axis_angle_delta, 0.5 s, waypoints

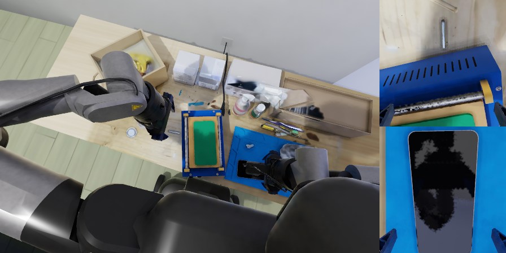R 187 -163 64, 0 0 -100, 99 13 0, 85. L 251 230 174, 1 -20 -98, 100 5 0, 89. Camera 127 127 769, 21 5 -98, 27 -96 1

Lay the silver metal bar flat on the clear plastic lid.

right position: 0.0 0.0 0.0; gripper: 8.6
left position: -0.1 -0.1 -12.7; rotation: -0.10 -0.18 0.98 1.2; gripper: 9.0
